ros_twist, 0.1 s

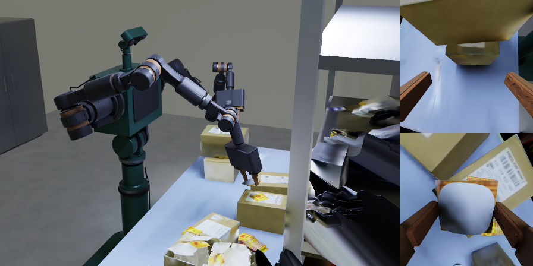R 609 -205 163, 26 18 -95, 81 -58 11, 52. L 373 318 207, 19 -56 -81, -98 -13 -14, 72. Camera 948 -1675 896, -32 88 -34, 94 34 0

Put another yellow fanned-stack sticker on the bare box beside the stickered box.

right_twist: {linear: {x: 0.027, y: 0.234, z: 0.012}, angular: {x: 0.24, y: 0.02, z: -0.06}}
right_gripper: {position: 0.041}
left_twist: {linear: {x: 0.000, y: 0.000, z: 0.000}, angular: {x: 0.00, y: 0.00, z: 0.00}}
left_gripper: {position: 0.072}
